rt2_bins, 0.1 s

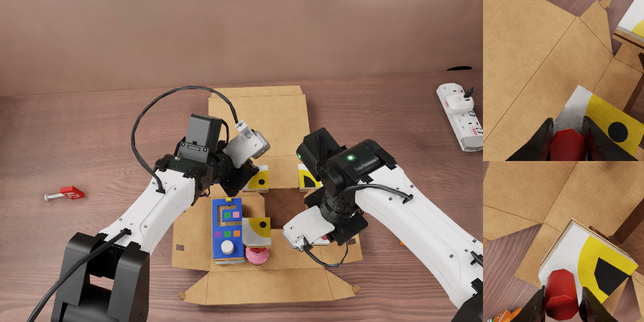R 263 -113 157, -2 0 -100, 87 50 -2, 21. L 416 27 137, 36 -60 -71, -85 -52 1, 21. Camera 10 55 898, 49 -1 -87, -4 -100 -1

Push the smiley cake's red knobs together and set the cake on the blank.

0 132 131 129 128 128 128 255 124 125 129 127 128 128 255
